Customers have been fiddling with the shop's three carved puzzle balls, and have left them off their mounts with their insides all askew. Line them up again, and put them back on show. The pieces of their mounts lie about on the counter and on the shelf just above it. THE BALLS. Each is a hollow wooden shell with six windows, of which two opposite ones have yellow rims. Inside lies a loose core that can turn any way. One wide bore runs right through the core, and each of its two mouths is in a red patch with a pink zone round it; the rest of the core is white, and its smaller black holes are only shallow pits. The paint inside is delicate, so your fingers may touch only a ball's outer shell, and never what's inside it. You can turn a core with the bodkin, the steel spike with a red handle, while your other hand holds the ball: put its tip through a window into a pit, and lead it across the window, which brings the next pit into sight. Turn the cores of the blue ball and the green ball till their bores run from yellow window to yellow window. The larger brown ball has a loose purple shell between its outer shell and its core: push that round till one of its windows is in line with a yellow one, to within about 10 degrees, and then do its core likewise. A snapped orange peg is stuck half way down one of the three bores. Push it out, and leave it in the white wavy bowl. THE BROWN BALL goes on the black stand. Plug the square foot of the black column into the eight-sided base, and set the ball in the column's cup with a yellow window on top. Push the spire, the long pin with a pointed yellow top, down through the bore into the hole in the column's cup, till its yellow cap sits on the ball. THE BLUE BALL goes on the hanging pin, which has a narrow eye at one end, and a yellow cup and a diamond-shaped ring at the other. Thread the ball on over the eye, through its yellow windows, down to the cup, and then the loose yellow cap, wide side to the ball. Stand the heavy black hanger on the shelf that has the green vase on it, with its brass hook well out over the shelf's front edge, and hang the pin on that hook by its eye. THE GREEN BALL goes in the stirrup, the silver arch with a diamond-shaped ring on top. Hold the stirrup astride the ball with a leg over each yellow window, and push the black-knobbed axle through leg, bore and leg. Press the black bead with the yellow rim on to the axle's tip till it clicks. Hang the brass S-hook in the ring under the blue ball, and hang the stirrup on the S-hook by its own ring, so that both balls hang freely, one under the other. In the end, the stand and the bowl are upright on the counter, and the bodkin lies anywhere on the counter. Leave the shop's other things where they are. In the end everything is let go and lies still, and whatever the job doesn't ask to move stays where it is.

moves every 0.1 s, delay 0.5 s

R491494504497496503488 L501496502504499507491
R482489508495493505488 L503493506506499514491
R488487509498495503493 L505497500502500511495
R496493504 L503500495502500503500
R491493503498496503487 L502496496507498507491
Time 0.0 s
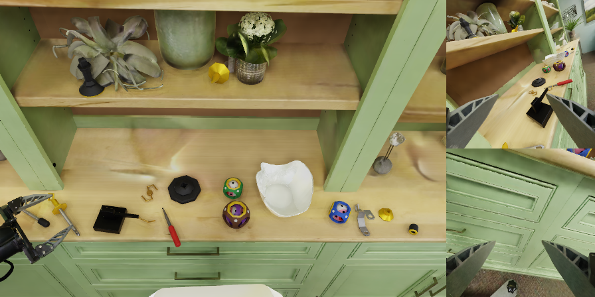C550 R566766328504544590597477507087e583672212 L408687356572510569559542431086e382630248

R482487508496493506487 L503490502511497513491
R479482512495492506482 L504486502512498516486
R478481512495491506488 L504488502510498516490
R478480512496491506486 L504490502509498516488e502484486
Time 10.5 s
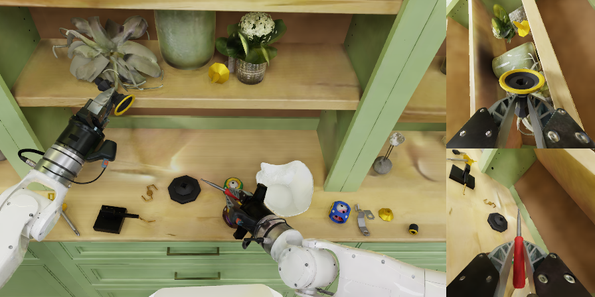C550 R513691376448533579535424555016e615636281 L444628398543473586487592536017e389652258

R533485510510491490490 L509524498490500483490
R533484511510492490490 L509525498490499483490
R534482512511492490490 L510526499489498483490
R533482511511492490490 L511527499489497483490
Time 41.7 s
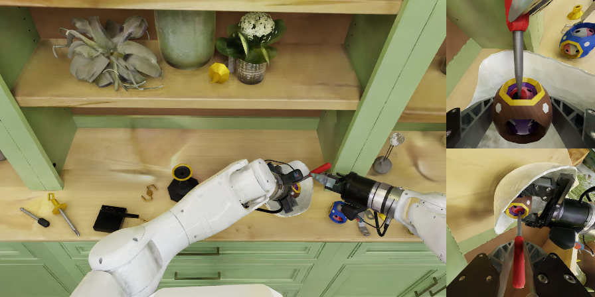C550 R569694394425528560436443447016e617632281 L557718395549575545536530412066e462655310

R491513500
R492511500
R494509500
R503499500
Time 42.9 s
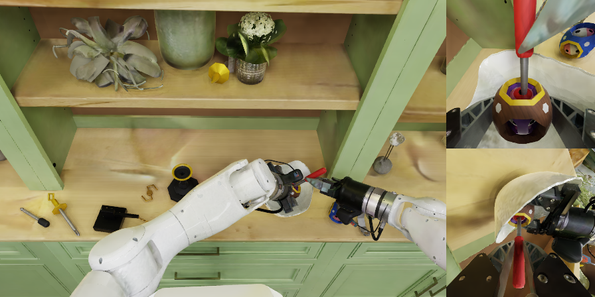C550 R568696393425529560437443448016e616633281 L557718395549575545536530412066e462655310

R506496502
R503499502
R503499502
R503500501
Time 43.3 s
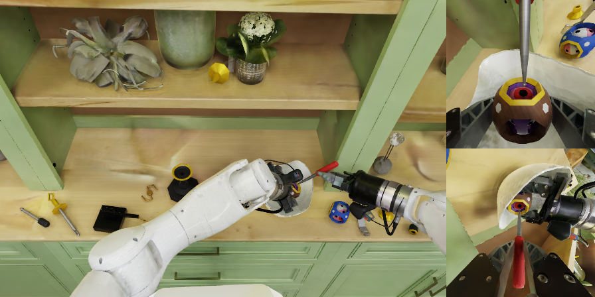C550 R574689393425529560437443448016e618631279 L557718395549575545536530412066e462655310

R503500501
R502500501
hold
hold
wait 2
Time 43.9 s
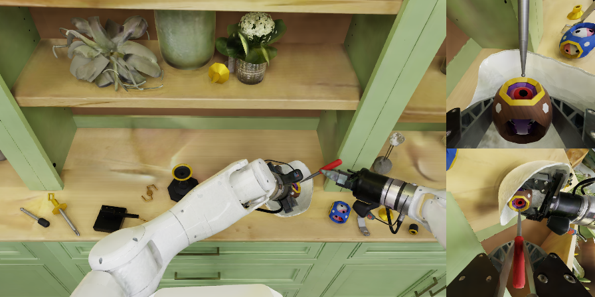C550 R575688394425529560436443448016e618630279 L557718395549575545536530412066e462655310

R495504499
R490507498
R486509496
R486510496
R488510497
R489509498
R490510499
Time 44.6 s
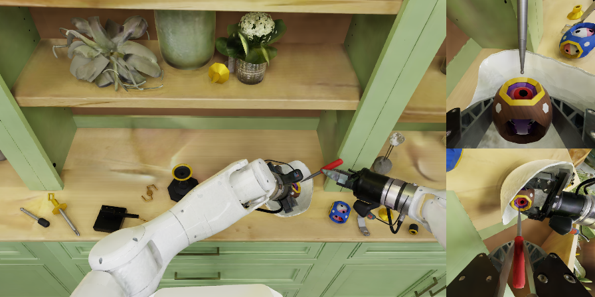C550 R575689394426529561435444448016e618631279 L557718395549575545536530412066e462655310

R490511501
R492511501
R494511501
R495511500
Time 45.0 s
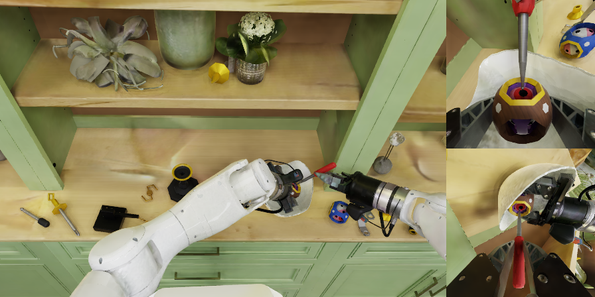C550 R571693394426528561436444448016e617632280 L557718395549575545536530412066e462655310

R494510499
R497507499
R497506499
R496507499
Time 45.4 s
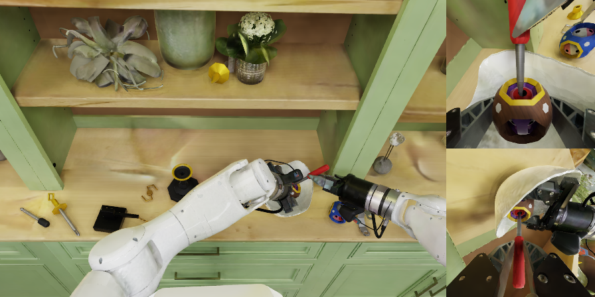C550 R568696394426528561436444448016e616633281 L557718395549575545536530412066e462655310

R495507499
R496507499
R495507499
R496505499
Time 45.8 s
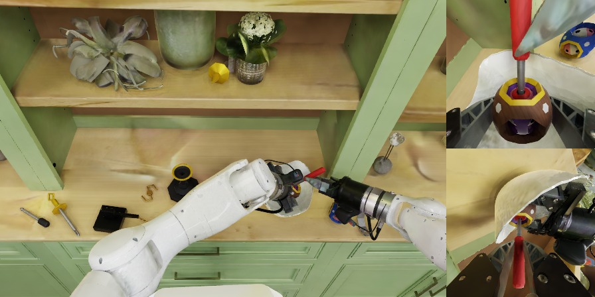C550 R566699394426528561436444448016e616634282 L557718395549575545536530412066e462655310

R499503499
hold
hold
hold
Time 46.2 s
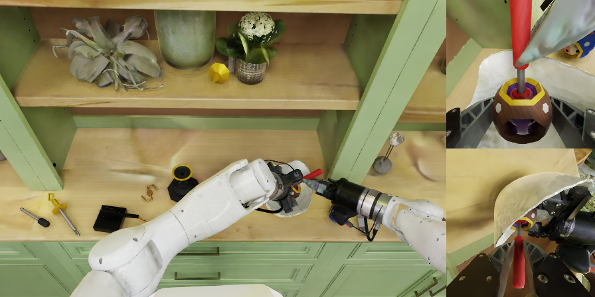C550 R564701394426528561436444448016e615635283 L557718395549575545536530412066e462655310

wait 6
R501498501
R503497501
R505495501
R506493501
R507492501
R507491501
R507491501
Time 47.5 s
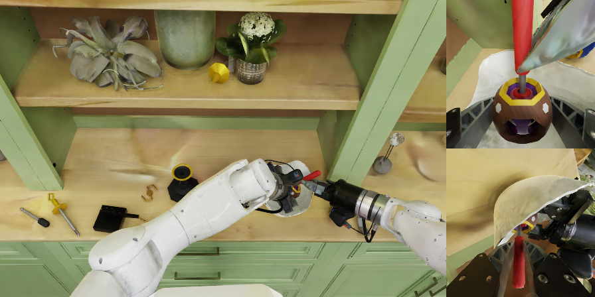C550 R564701394426529560436443448016e615635283 L557718395549575545536530412066e462655310

R507490501
R507490501
R508490501
R508490501
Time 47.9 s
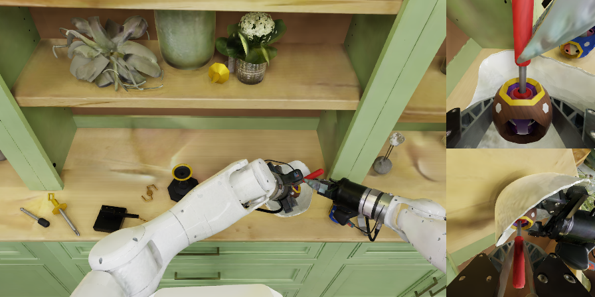C550 R566699394426529560436443448016e615634282 L557718395549575545536530412066e462655310

R508489501
R508489501
R508489501
R509488502
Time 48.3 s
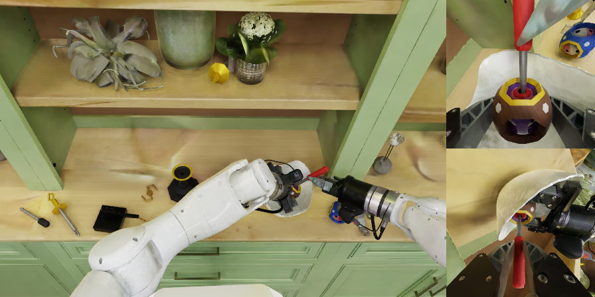C550 R569697394425529560436443448016e616633281 L557718395549575545536530412066e462655310

R510487502
R509487502
R508489501
R505492501
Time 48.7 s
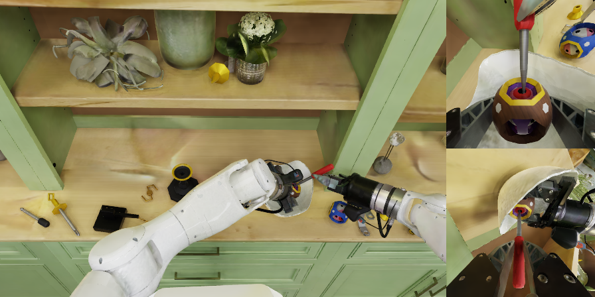C550 R571693394425529560436443448016e617632281 L557718395549575545536530412066e462655310

R503496501
R501497501
R500498501
R500498501
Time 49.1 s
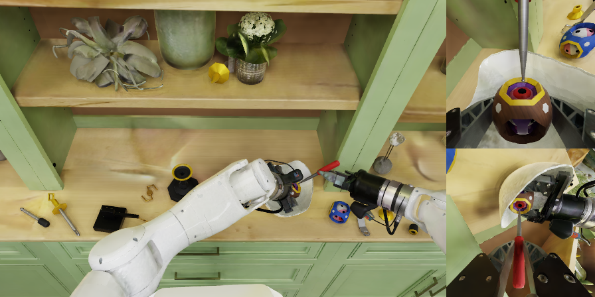C550 R575690394425529560436443448016e617631280 L557718395549575545536530412066e462655310

R500498501
R500498501
hold
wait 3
R504490497 L498489498
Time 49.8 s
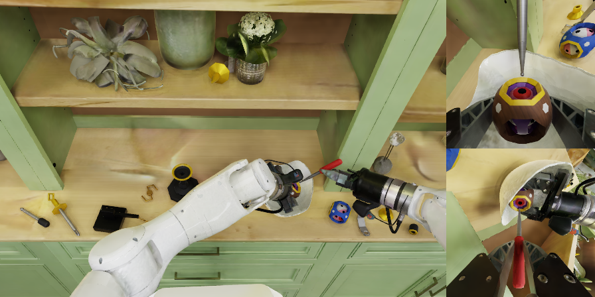C550 R575689394426529560436443448016e618630280 L557718395549575545536530412066e461655310

R507481494 L496478496
R508474493 L495471498
R505474493 L494471498
R506472491 L488472503500500498500
R506470490 L483472507
R507469488 L476476514500499497500
